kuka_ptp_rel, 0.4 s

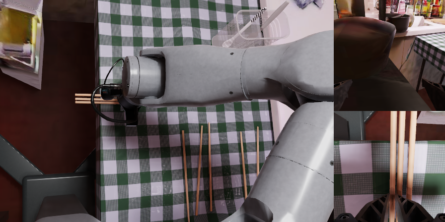R joints 6 -56 -55 -107 62 39 10, 301 -158 15, 0 0 -100, 100 -3 0, 5. L joints 160 -58 -134 -107 -48 -12 -45, 244 398 178, 88 -37 -30, -38 -92 3, 83. Camera 150 14 857, 14 -32 -94, -6 -95 31

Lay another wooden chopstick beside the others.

R: PTP_REL {A1 -0.15, A2 -0.17, A3 0.16, A4 0.14, A5 0.18, A6 0.17, A7 -0.18}
R: GRIP(19.9)
